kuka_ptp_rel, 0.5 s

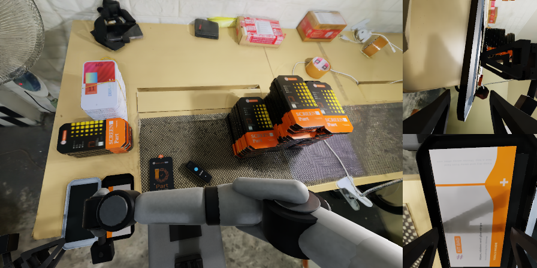R joints -32 -9 -85 -77 -57 -5 -79, 255 216 19, 0 0 -100, -1 100 0, 74. L joints 29 90 -23 -86 103 22 -80, 184 353 8, 57 -80 -17, 11 -13 99, 42. Camera 264 40 583, 34 -17 -93, -12 -98 14

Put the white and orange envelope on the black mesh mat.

R: PTP_REL {A1 0.87, A2 -0.23, A3 -0.17, A4 1.16, A5 -0.84, A6 0.53, A7 0.69}
R: GRIP(68.4)
L: GRIP(42.0)
